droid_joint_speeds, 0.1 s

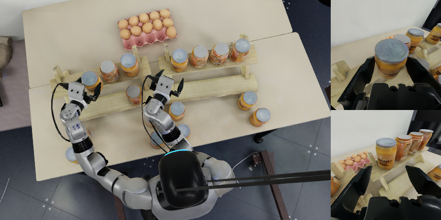R joints -71 26 -3 13 7 44 -78, 395 -45 196, 79 -55 -27, -57 -82 0, 74. L joints -60 55 5 24 -26 46 -46, 418 247 213, 83 -46 -32, -48 -88 2, 64. Camera 12 48 1270, 24 -4 -97, -17 -99 0

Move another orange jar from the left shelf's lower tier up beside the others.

[0.00, 0.00, 0.00, 0.00, 0.00, 0.00, 0.00, 0.09, -0.39, -0.29, -0.08, 0.44, 0.21, -0.05, 0.45, 0.73]
